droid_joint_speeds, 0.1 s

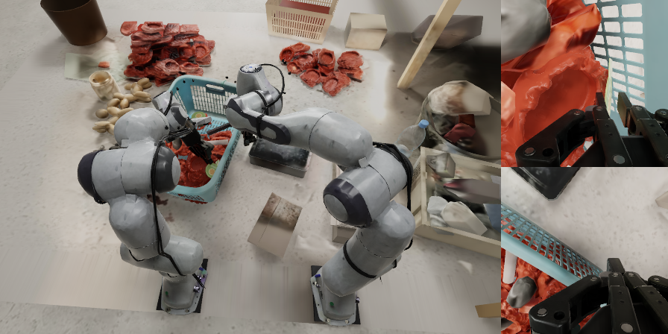R joints 31 8 7 -103 4 110 -79, 459 72 307, -7 5 -100, -91 -41 4, 0. L joints -7 4 13 -129 -28 108 -131, 440 242 188, -28 -46 -84, -41 -74 54, 20. Camera -199 13 1167, 53 4 -85, 6 -100 -1

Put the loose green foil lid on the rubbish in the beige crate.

[0.00, 0.00, 0.00, 0.00, 0.00, 0.00, 0.00, 1.00, -0.02, -0.02, -0.02, -0.01, 0.00, 0.00, -0.04, 0.77]
